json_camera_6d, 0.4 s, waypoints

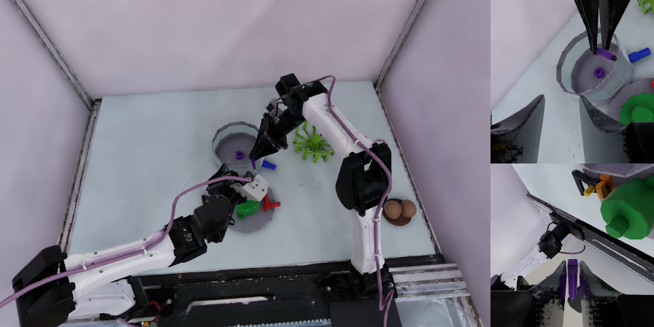R 26 -27 856, -68 50 53, 73 52 45, 9. L -39 19 776, 30 -75 58, 70 59 40, 32. Camera 923, -1 -49 -87
{"right": {"position": [0.026, -0.027, 0.856], "rotation": [0.050, -0.692, 0.720, 0.728, 0.518, 0.448], "gripper": 0.009}, "left": {"position": [-0.039, 0.019, 0.776], "rotation": [0.644, -0.289, -0.708, 0.703, 0.589, 0.399], "gripper": 0.032}}

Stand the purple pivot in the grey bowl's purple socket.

{"right": {"position": [-0.004, -0.041, 0.851], "rotation": [0.106, -0.661, 0.743, 0.686, 0.589, 0.427], "gripper": 0.000}, "left": {"position": [-0.029, 0.014, 0.794], "rotation": [0.660, -0.277, -0.699, 0.683, 0.608, 0.404], "gripper": 0.033}}
